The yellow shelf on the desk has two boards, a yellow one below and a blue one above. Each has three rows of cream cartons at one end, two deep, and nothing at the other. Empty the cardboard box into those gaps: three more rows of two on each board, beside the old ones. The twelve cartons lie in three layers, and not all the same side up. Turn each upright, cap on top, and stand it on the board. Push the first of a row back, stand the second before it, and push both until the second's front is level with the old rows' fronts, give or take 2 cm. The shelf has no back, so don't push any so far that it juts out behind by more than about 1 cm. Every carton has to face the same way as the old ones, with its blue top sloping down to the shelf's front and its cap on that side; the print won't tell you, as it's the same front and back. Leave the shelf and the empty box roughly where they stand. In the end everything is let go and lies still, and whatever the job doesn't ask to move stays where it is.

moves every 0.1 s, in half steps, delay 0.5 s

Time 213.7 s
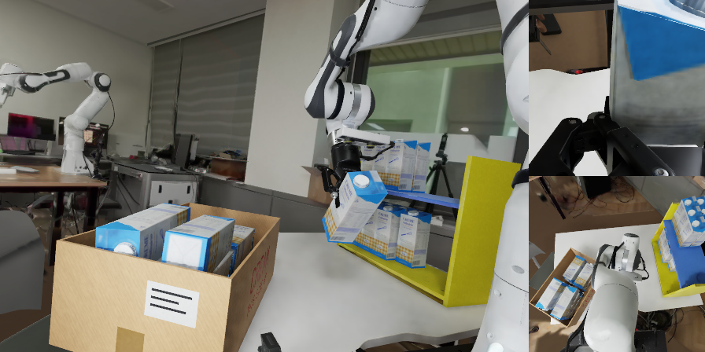C504 R562527424509583444402498481067e564407361

R574510502468494485490
R579514500464492483490
R569504501470494484490
R568510502469494482490
R568514502467492481490
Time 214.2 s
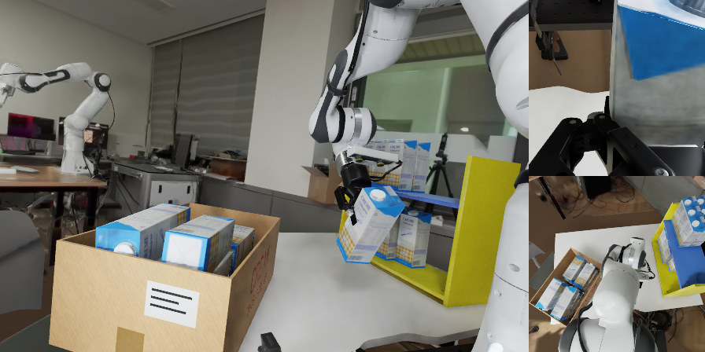C504 R572536423513572432403496478067e561416373

R569516501465492480490
R562510504469492482490e516580552
R556506504472494482490e519578547
R551498506473494484490
R543486507476496484490
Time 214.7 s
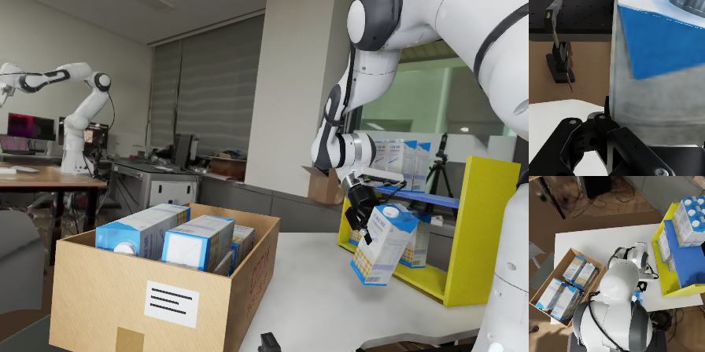C504 R583547421518560422403496475067e559429384

R539480508477496483490
R536474508480496483490
R532468507483496483490
R529464506484496485490
R528460505485496486490
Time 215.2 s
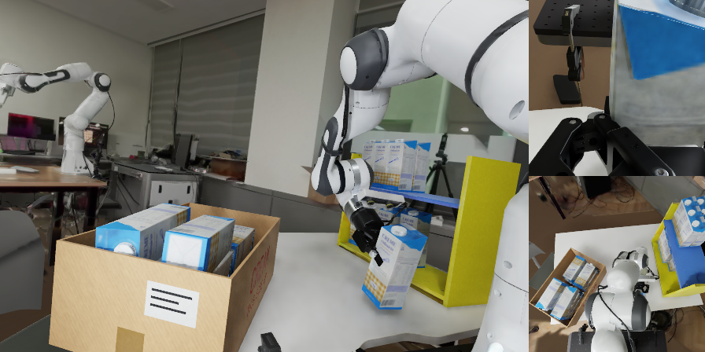C504 R591558420523547415404496472067e560444393

R529462506485496486490
R532468504485496486490
R531468502487496485490
R528468502488498486490
R525466502491498487490
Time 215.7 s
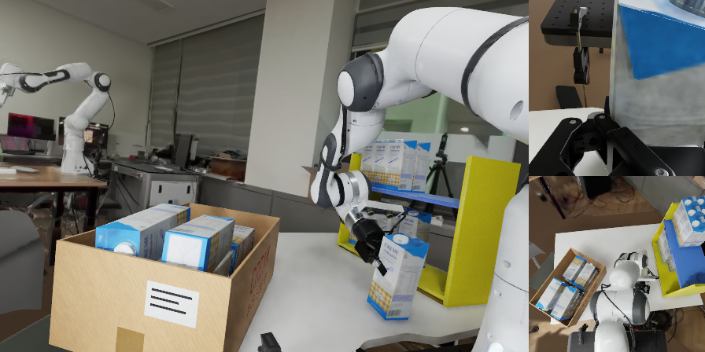C504 R594563420525541412404496471067e561453396

R524466503492498488490
R524466503492498488490
R524466503492498488490
R520466501494498490490
R510470502496500493490
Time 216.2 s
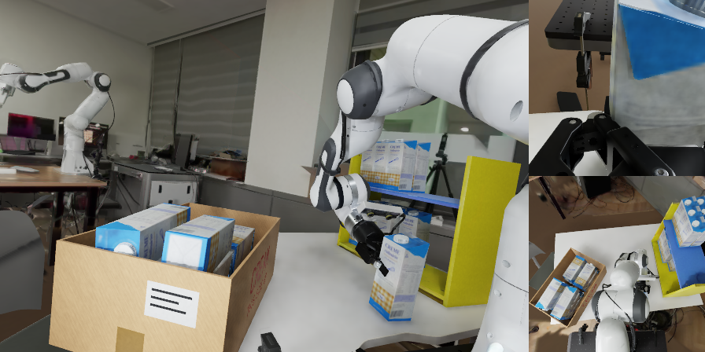C504 R595563420526537411404496471067e561456397

R498476501498500494490
R494482500
R493490498
R495494497
R497496497
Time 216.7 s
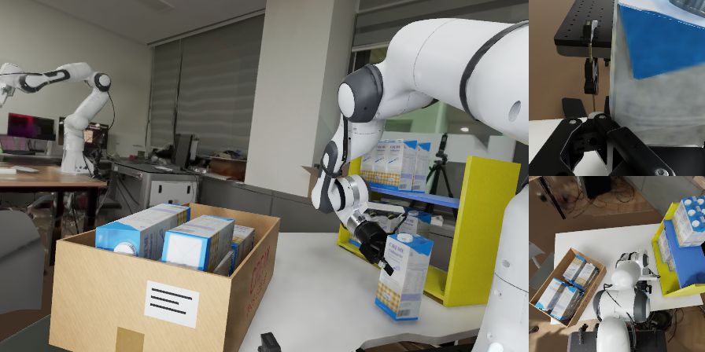C504 R598561420528534410405498470067e562457398

R497496497
R499496496
R499496496
R499496496
R499496496
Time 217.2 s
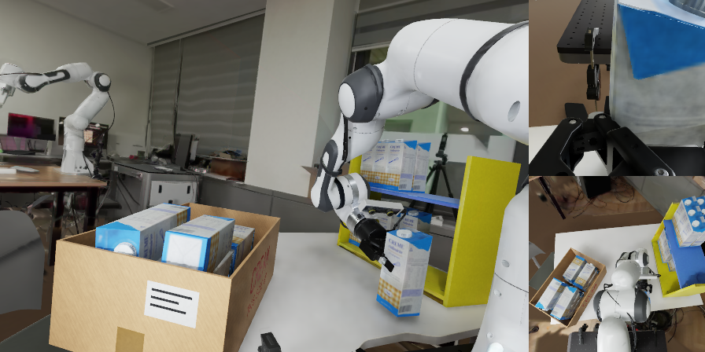C504 R598559421529532410405500470067e562457398

R500498494
R500510497
R502522499
R504532502
R504542505499500498490
R507540508
R508546509
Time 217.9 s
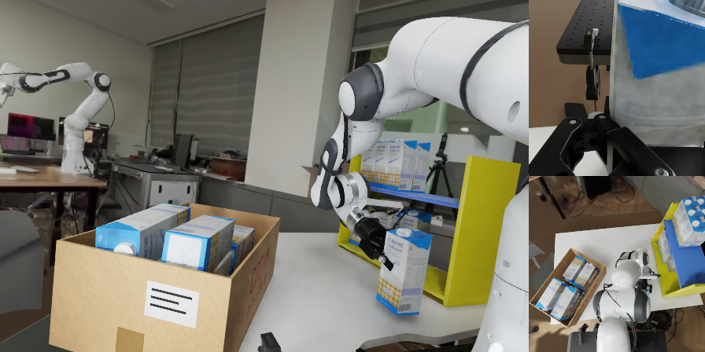C504 R597558421528532410405500470067e562457398

R507548515
R507548518
R506546516
R505546515
R504542510503502500520
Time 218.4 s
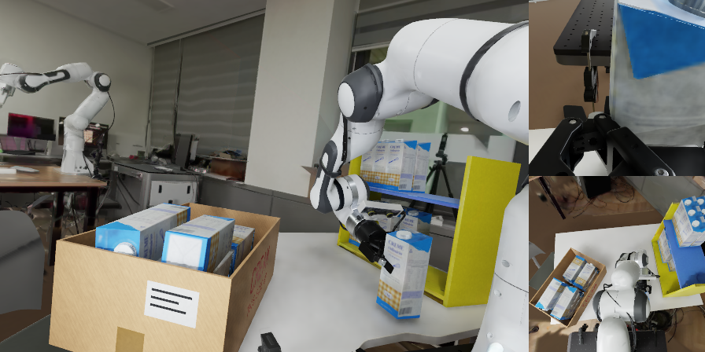C504 R597560419528531409405500470067e562458398

R502540506504502502520
R502538506504502502520
R502538509504502502515
R504542510505502503505
R504546510507500502500
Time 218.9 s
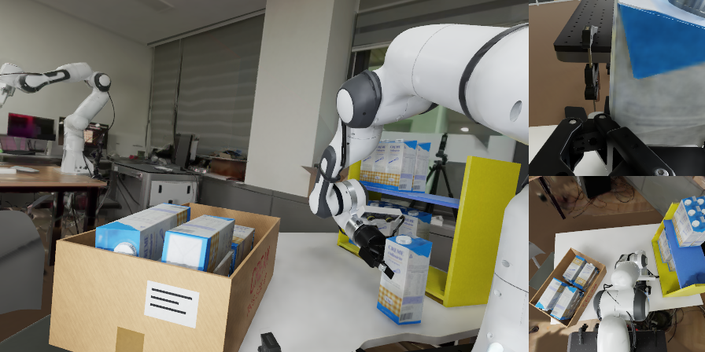C504 R597563419529530409405500469067e562460399

R505548512507500502500
R505548512507500502500
R505548512507500502500
R504544510505500503500
R499534508
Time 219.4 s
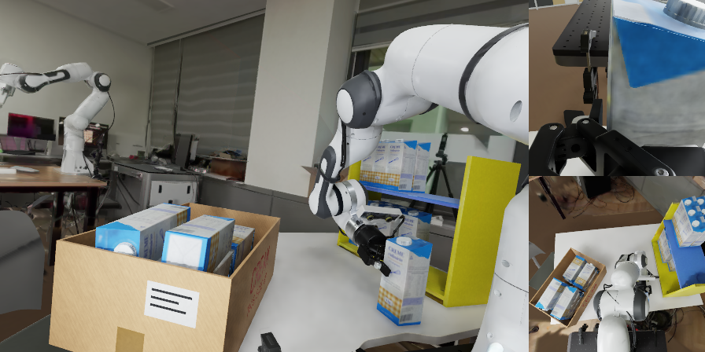C504 R597562418529528409405500470087e562461399

R495522504
R495510504
R494502502
R496496501
R497496500
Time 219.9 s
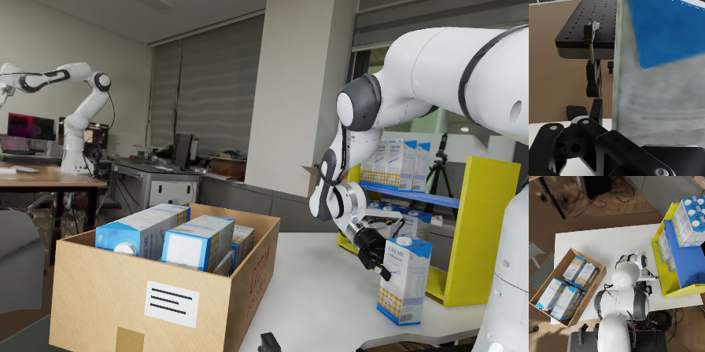C504 R598566419530530409405501469087e562462399

R500496497
R500496497
R500496497
R500496497
R500496497
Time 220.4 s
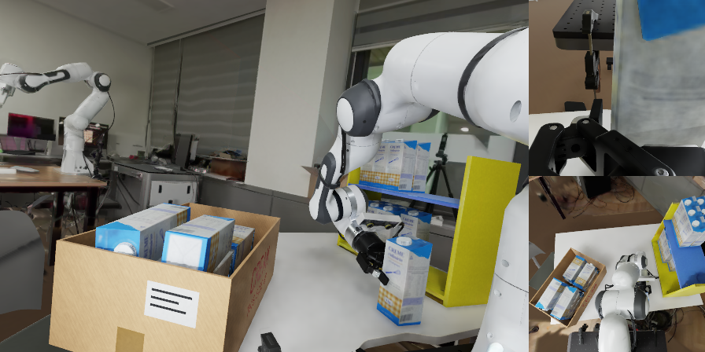C504 R598568420529531410405500469087e563465400

R499496496
R499496496
R499496496
R499496496
R499496496
R499496496
R493488517
R486482536
R477472562
R474470583
R480484575
R477486568500490500500
R470486560500480500500
R460474548499464498500
R452462539500450497500
R448454526500440497500
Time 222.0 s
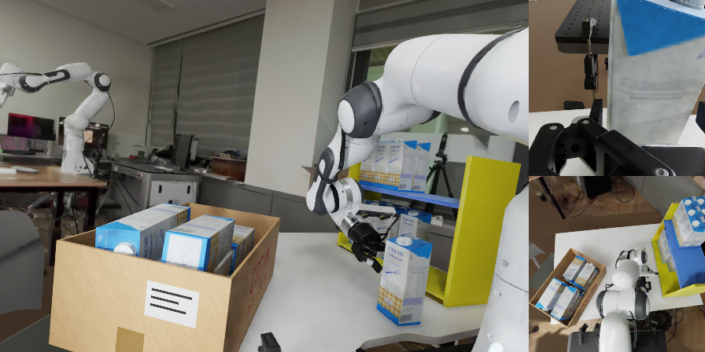C504 R594562426528532409405500470087e563466400

R448448516502436499500
R456450504503436500500
R464452495501438502500
R475462480500440503500
R482472470501440504500
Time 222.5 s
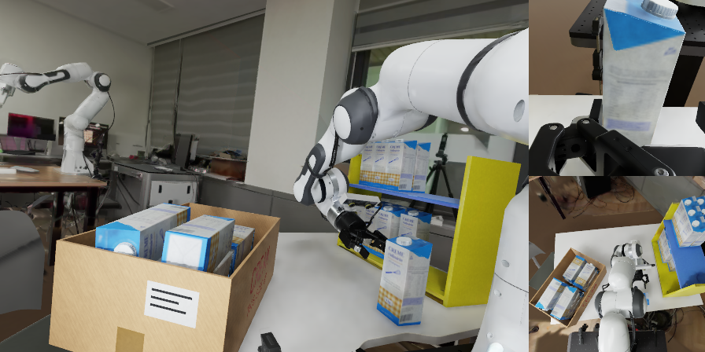C504 R588557435540533414409499458087e560468399

R490480461501438504500
R492484454500438506500
R494486450500438506500
R497486450500438506500
R501488452501438507500
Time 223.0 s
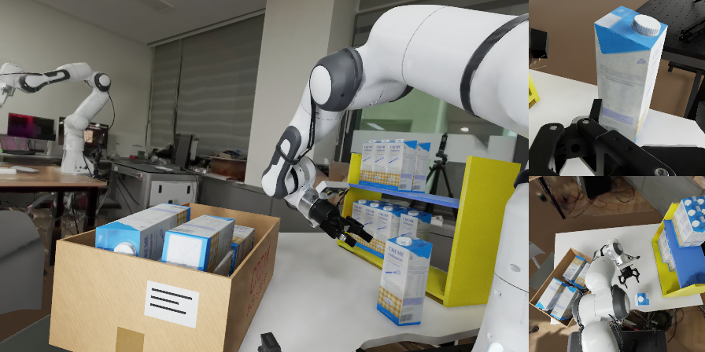C504 R577550437568534435431501428087e544454390

R503490452502438506500
R509492452504440507500
R512494453504440507500
R516496454502440509500
R519496455502440509500
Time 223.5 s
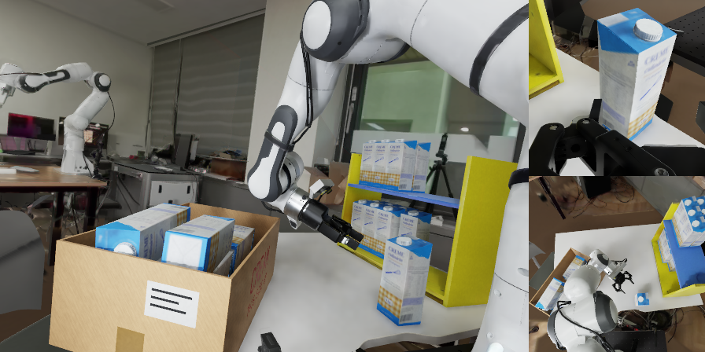C504 R573549430586535463461499408087e537438377

R520498456499440508500
R520498456499440508500
R526504472499456508500
R531508487501472507500
R531512502501484507500
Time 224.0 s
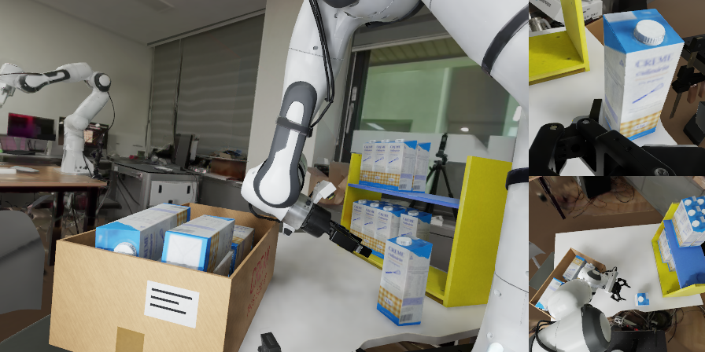C504 R574550422593537497497499400087e537424365

R527512513501488504500
R523512517501492504500
R520512520501492504500
R520512520501494504500
R520512520500494503500
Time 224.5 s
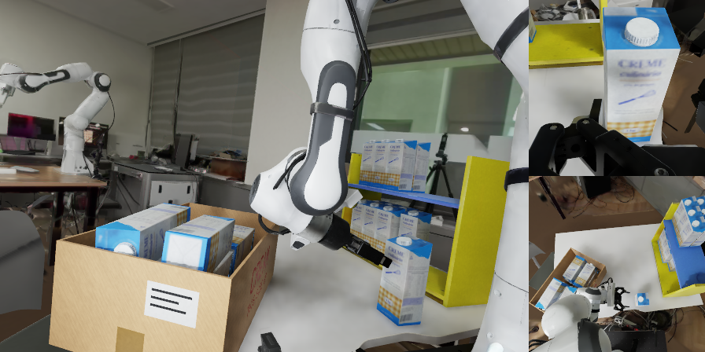C504 R579551415589539522525499403087e540416357

R520514520
R517514520
R513512518
R509510519
R506510519
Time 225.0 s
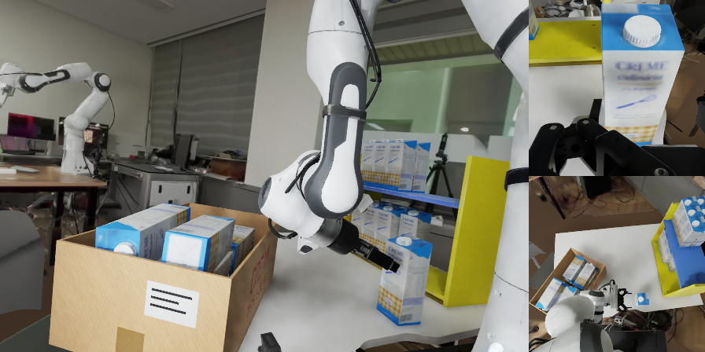C504 R583553415588540525528499404087e541415358

R506508519
R506508519
R506508516
R502506511
R499502508
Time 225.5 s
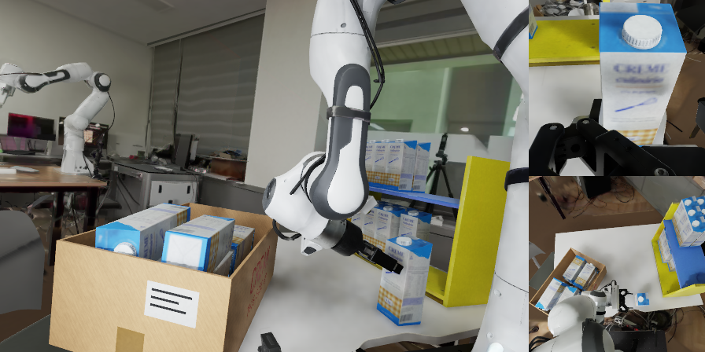C504 R584554415588540525528499404087e541415358

R495500507
R495500507
R497498503
hold
hold
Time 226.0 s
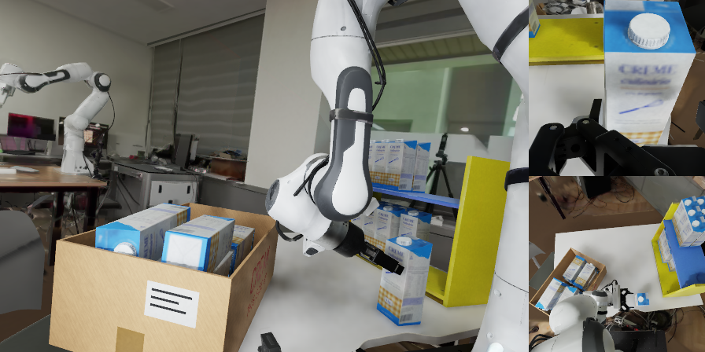C504 R586555417587541527529499404087e541416359

hold
R503500500500496500500
R506500500500492500500
R517508504500492500500
R526518506
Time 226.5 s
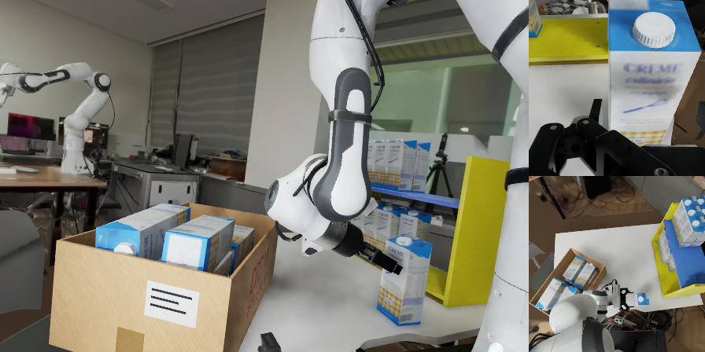C504 R585555418587541527530500404087e541416359

R541528507
R549536511
R556540513
R560544514
R554542517
R550540518
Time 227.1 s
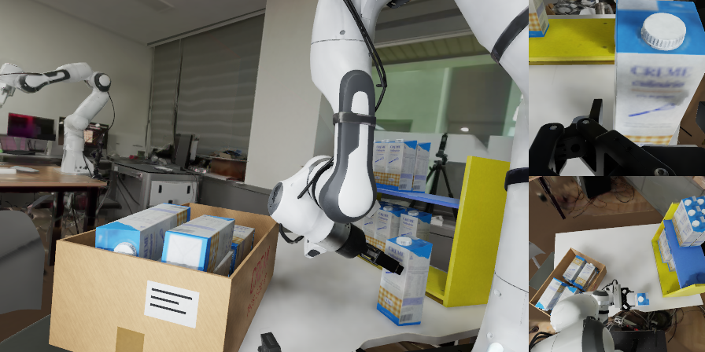C504 R587556420586540530533500406087e540417360

R532528512
R516518510
R505510506501502502460
R500506503501502502460
R501504502501502502460
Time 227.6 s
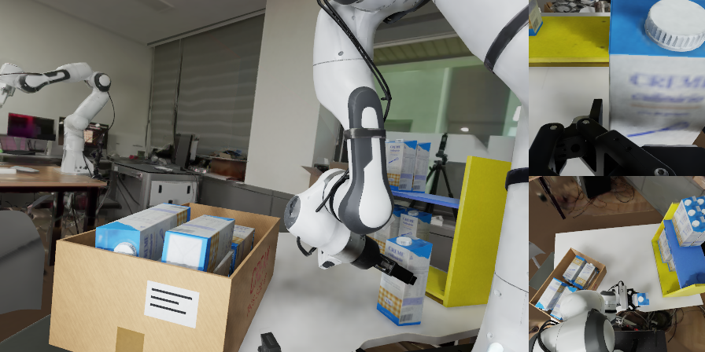C504 R597562422586540531534499406087e539422365

R501504502501502502460
R501504502500502503460
R501504502500502503460
R501504502500502503460
R501504502500502503460
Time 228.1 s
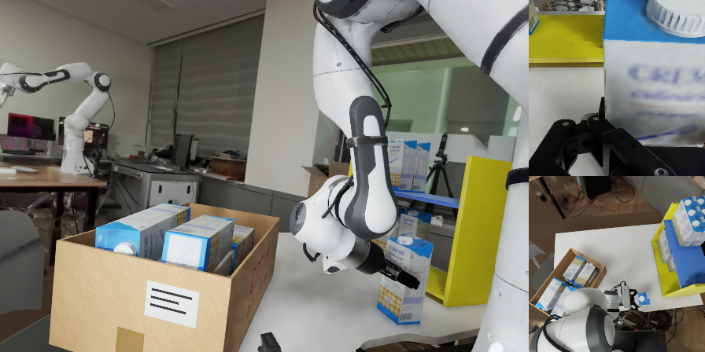C504 R600565423586540531534499406073e538425368

R501506502
R501506502
R501506502
R501506502
R493478492
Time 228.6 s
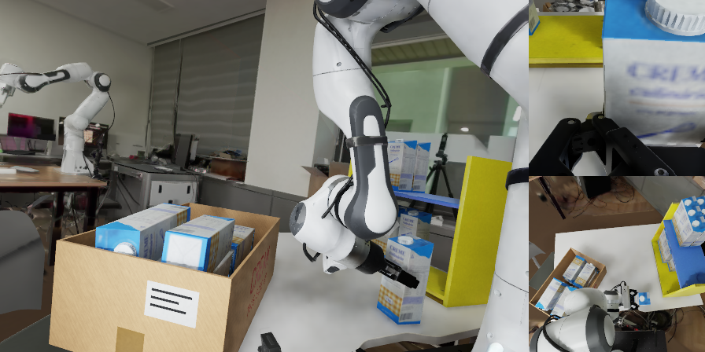C504 R600565423586540531534499406069e538425368

R485450486
R486418493
R489384499
R499384530499502498490
R515392554
R525410566501502492490
R530432577501502489490
R530448590501500489490
R530460601501500489490
R528466590500500487490
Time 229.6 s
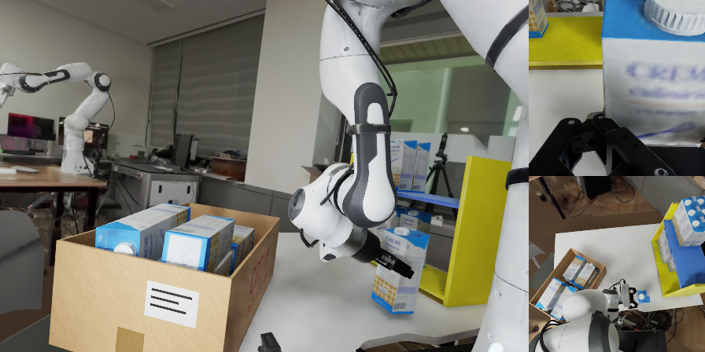C504 R597559426585543532535501406069e542420365

R526474594500500487490
R524478598499498490490
R523480607499498490490
R522476592499498490490
R524476595499500490490
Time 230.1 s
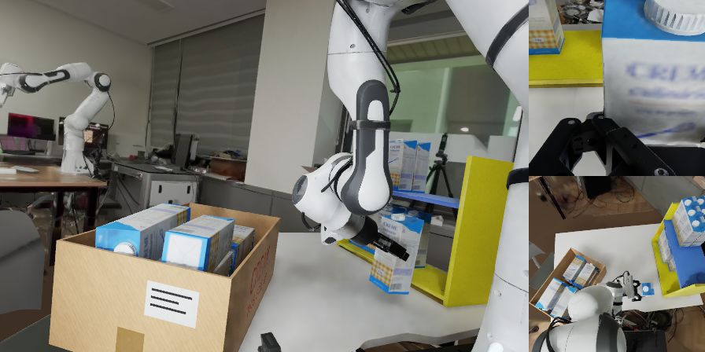C504 R599553439585542531534501406069e545419367

R525476600499500490490
R526476607501500492490
R523474591501502492490
R523474594501502492490
R523476597501502492490
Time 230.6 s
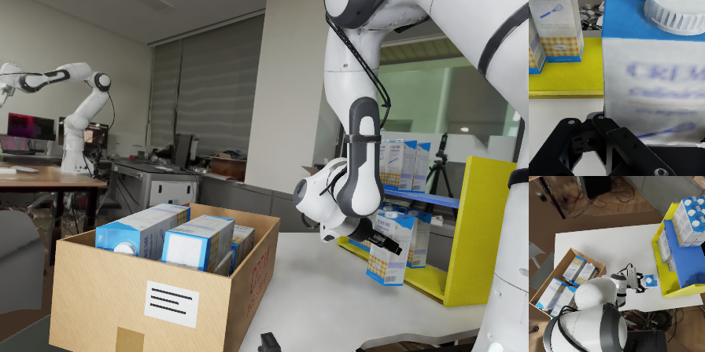C504 R602555454586540533535500407069e545426374

R521476601499502493490
R520476591499502493490
R519476584499504493490
R517474572499504493490
R514474565499504493490
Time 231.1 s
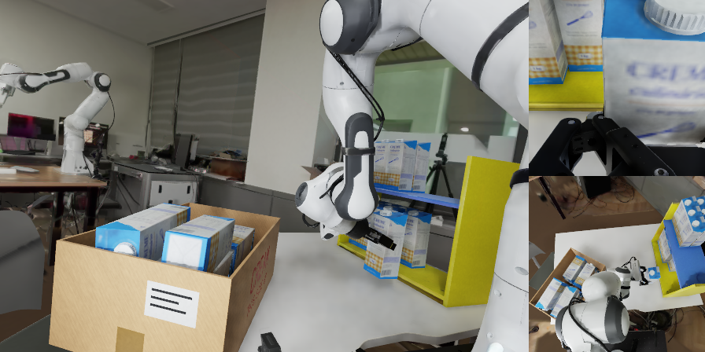C504 R605556469586538534537500407069e545433380

R512472556499504493490
R511470549499504496490
R510470542499504496490
R510468536499504496490
R510468533499504496490
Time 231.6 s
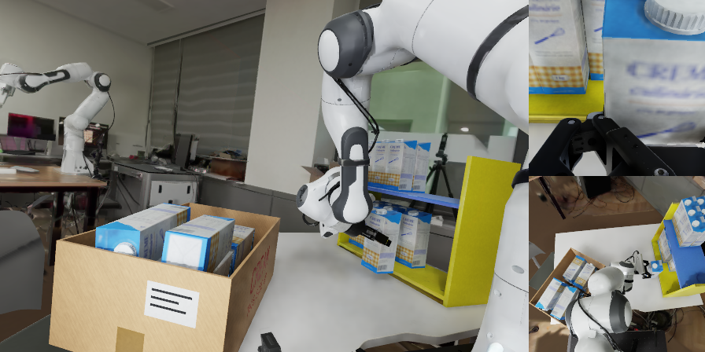C504 R607558482586537535538500407068e547441386

R509466532499504496490
R509466532499504496490
R508466528499506496490
R507466520499506496490
R507466515499506496490
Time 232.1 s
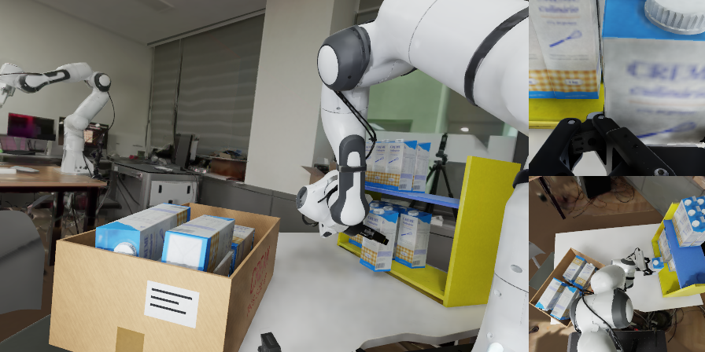C504 R608558489586536536539500408068e547445388

R508464512499506496490
R506462510499506496490
R506462510499506496490
R507462508499504496490
R505470503
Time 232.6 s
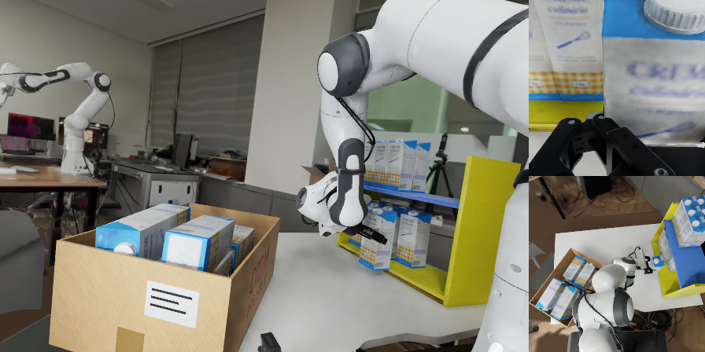C504 R609559492586535536539500408068e548447390

R502480496
R499488493
R498494491
R498498491
R499502490
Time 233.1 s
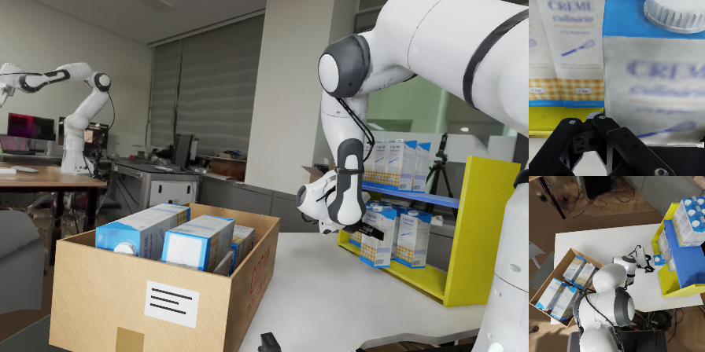C504 R609556494587534535538499407068e549447390

R502502490
R502500493
hold
hold
hold
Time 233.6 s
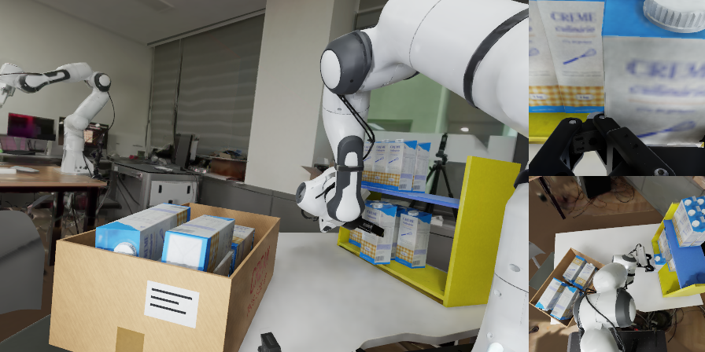C504 R609554494588534534537499407067e549446390

hold
hold
hold
hold
R515502511
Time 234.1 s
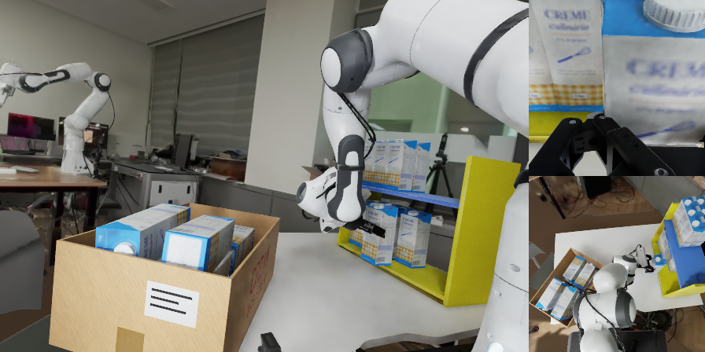C504 R610554493588534534537498407067e550445390

R534504521503500497490
R560506533503500495490
R582510546505498493490
R587516554503498495490
R582522558503496495490
R568526557502494496490
R556530555502494496490
R536538548500494497490
R523544541500494497490
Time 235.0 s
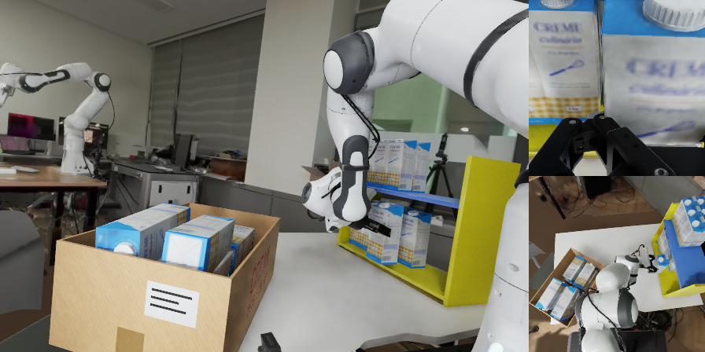C504 R616553494589533532535498406067e551446391

R510540536500492497490
R506540532500492497490
R504538529500494497490
R505538527502494499490
R507532526
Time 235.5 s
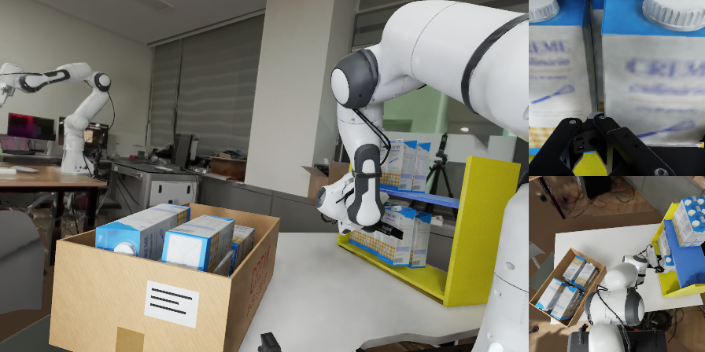C504 R628555498589532532534499406067e556451394

R507534523
R506538519
R505538515502496499520
R502540509502496499520
R504540510502496499520
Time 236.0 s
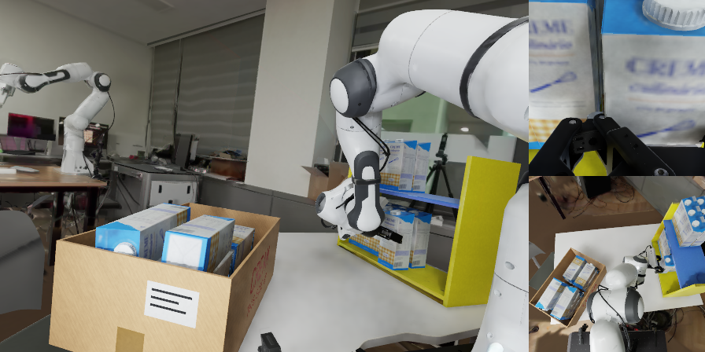C504 R628559499589531533535498406067e557454396

R501544510501496502514
R498550504501496502505
R496554501
R497556500
R497556500
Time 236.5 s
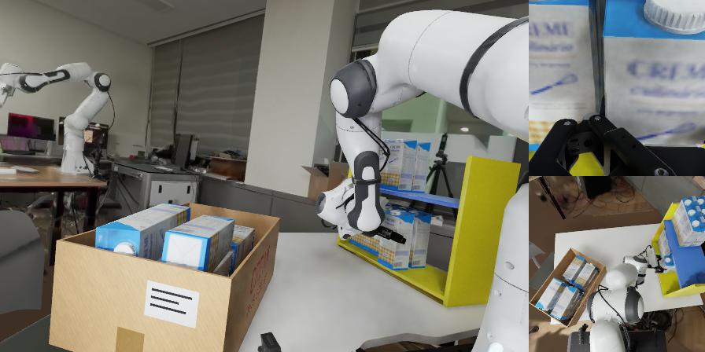C504 R629558500589530533535498406078e557454396

R497552500
R497546503
R498532504
R500516506
R501502504
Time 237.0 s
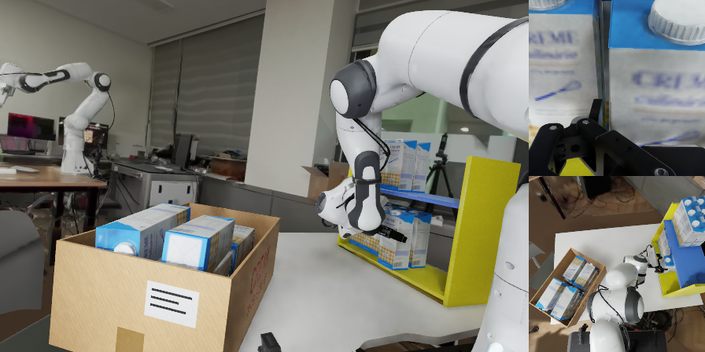C504 R629558500589530534535499407087e557455396

R503496503
R506494500
R505496496
R503498497
R502498496
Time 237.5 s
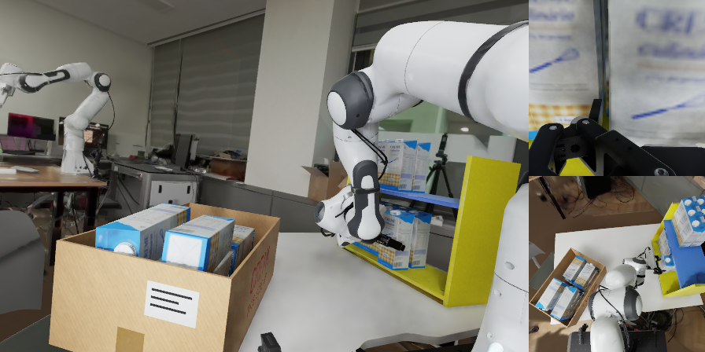C504 R628565500589530535537499407087e556460397

R499498496
R499498496
R499498496
R499498496
R499498496
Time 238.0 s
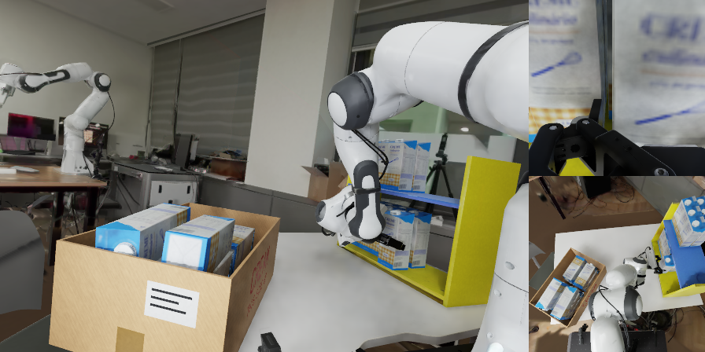C504 R629564501589530535537499407087e556460397

R499500496
R499500496
R498500494
R498500494
R484508482
R472514471
R447518464
R426514458
R439506466
R439502466504504499500
R441502466504506502500
R460512472504506502460
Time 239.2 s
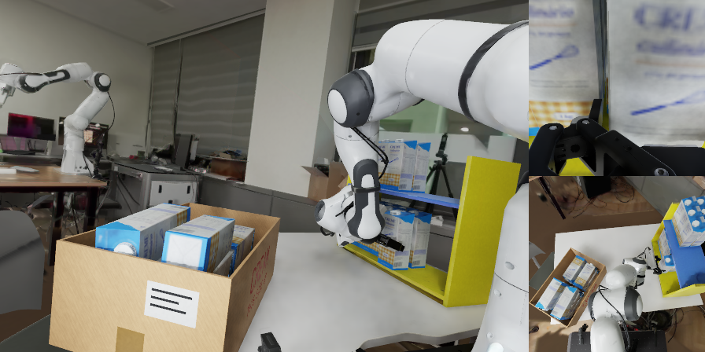C504 R627566499588532535537499407087e556459396

R478518477506506500460
R501524486506506498460
R518526493505506496465
R528522502506506495475
R535522510506506495485
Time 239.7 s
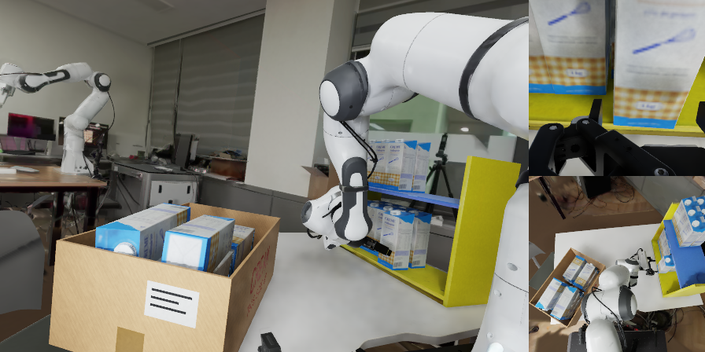C504 R614570495586535536539498408086e551457394

R537518518506506495500
R537516524507504496500
R536514527507502496500
R536514527505502496500
R535514528505500496500
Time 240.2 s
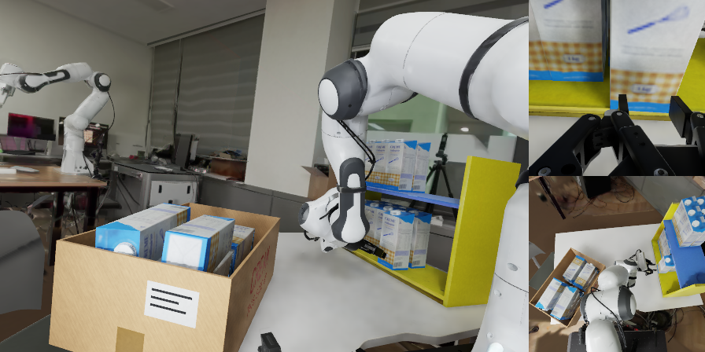C504 R612572493586537535539498408042e551457394

R536514530505498496500
R544514533503498495500
R553512536503498495500
R562512539502498493500
R568510542502498493500
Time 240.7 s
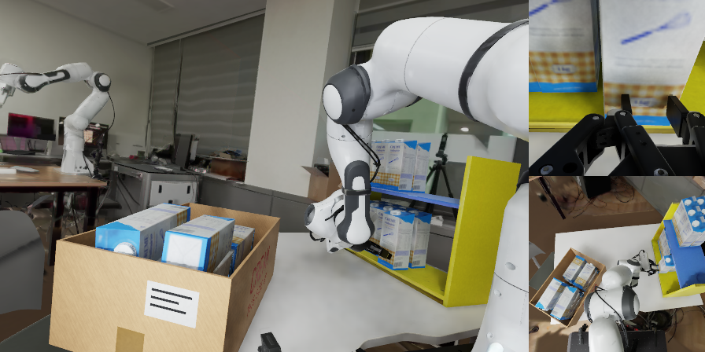C504 R618573494587537533536499407039e554459396

R555510537502498493500
R554510535503498492500
R553510534502496490500
R556510534502496490500
R553508531502496490500
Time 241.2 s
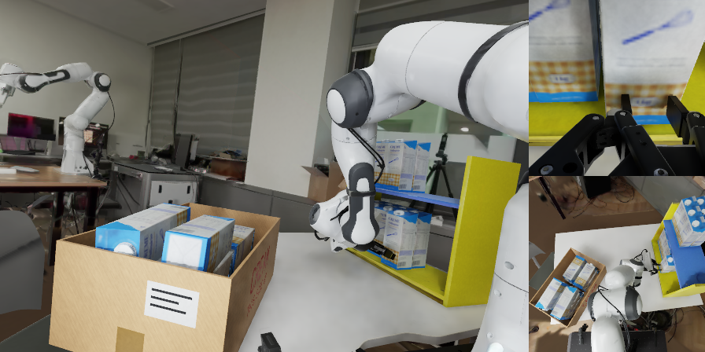C504 R623573497587538533536500407039e556460397

R553508531502498490500
R555508529502498490500
R556508531502498490500
R556508531502498490500
R557508530502496490500
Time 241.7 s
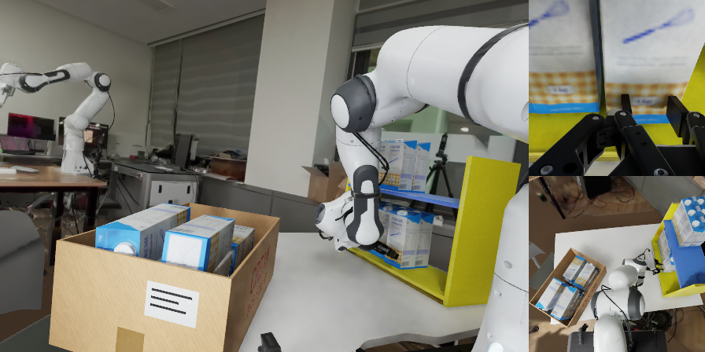C504 R626573499586538533536500407039e559462398

R549508526501496492500
R544508523501496492500
R540508521502498490500
R537508521502498490500
R535508520502498490500
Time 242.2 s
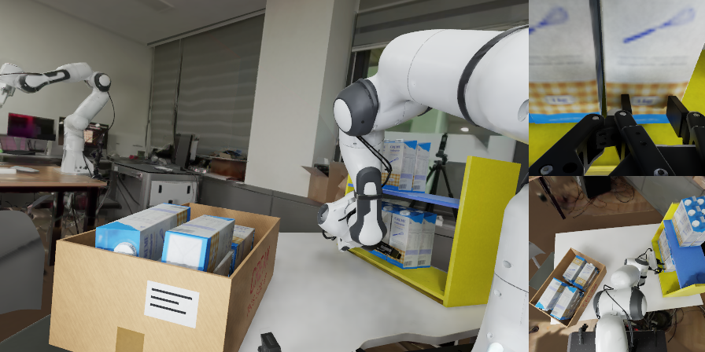C504 R629573501586538533535501406040e561463399

R535508520502498490500
R535508520502498490500
R535508520502498490500
R515502511502498490500
R495498504502498490500
R469490492502498490500
R443484483502498490500
R432478474502498490500
R422470462502500493500
R421466452502500496500
R422464443
